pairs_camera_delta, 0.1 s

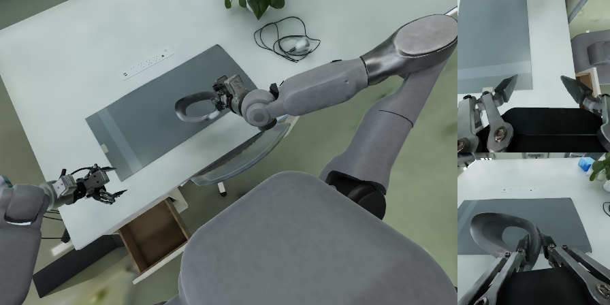R -53 -209 856, -46 -30 84, 74 -65 17, 26. L -395 99 833, 40 -10 91, 50 86 -12, 88. Camera 915, 0 -31 -95

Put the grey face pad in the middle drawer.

R: position x=+0 y=+0 z=+0 grip=-26 | L: position x=+75 y=-94 z=-1 rotation rx=+4.5 ry=-0.8 rz=+11.8
